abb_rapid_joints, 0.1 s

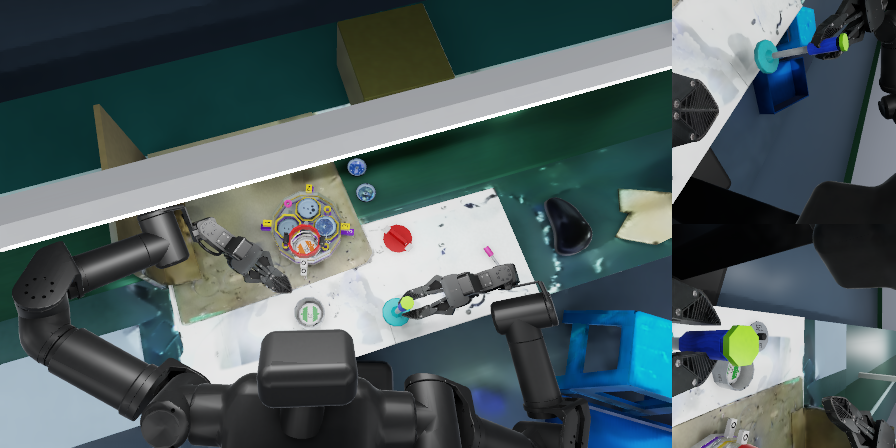R joints 23 -55 -22 -122 -30 4 97, 243 -213 244, -28 83 -48, 94 33 1, 24. L joints 63 118 42 -118 56 -15 -58, 265 78 255, -44 -75 -50, -86 50 0, 0. Camera 76 -48 1329, 32 1 -95, 6 -100 1
T_ROB_R: MoveAbsJ [22.7,-54.6,-21.6,-121.8,-30.3,4.3,96.8], vmax, fine, tool0;
T_ROB_R: g_MoveTo 24.0;
T_ROB_L: MoveAbsJ [63.0,117.6,42.1,-117.5,55.8,-15.0,-57.6], vmax, fine, tool0;
T_ROB_L: g_MoveTo 0.0;

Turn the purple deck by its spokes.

T_ROB_R: MoveAbsJ [22.1,-52.3,-15.5,-109.7,-25.7,-7.4,99.3], vmax, fine, tool0;
T_ROB_R: g_MoveTo 0.0;
